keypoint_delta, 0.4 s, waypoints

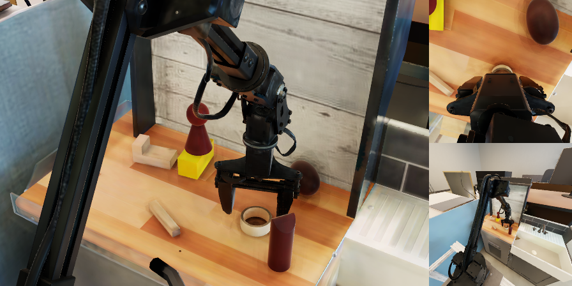R 49 485 536, -1 100 1, 98 1 -19, 56. Camera 521, 0 59 81, 100 0 0

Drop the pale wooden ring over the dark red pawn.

R502504502499500497499500497
